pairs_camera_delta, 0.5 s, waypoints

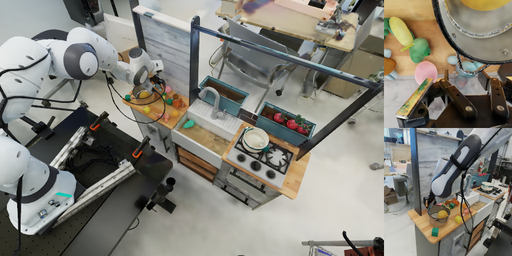R -214 -284 1230, 17 23 96, -84 -47 26, 58. Camera 926, 0 -53 -85

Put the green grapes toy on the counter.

position x=+18 y=+13 z=-106 rotation rx=-3.0 ry=-1.6 rz=+1.1 grip=+1
